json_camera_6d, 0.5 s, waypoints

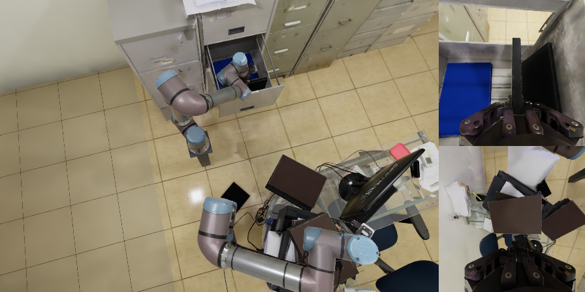R 504 406 901, 33 37 87, -26 -85 46, 1. L 178 -416 1546, 21 22 95, 24 93 -27, 22. Camera 2306, 0 -24 -97
{"right": {"position": [0.504, 0.406, 0.901], "rotation": [-0.907, 0.376, 0.189, -0.256, -0.849, 0.461], "gripper": 0.001}, "left": {"position": [0.178, -0.416, 1.546], "rotation": [0.947, -0.287, -0.144, 0.241, 0.932, -0.272], "gripper": 0.022}}

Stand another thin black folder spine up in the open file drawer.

{"right": {"position": [0.504, 0.406, 0.901], "rotation": [-0.907, 0.376, 0.189, -0.256, -0.850, 0.461], "gripper": 0.000}, "left": {"position": [0.178, -0.415, 1.551], "rotation": [0.946, -0.288, -0.147, 0.240, 0.931, -0.275], "gripper": 0.035}}
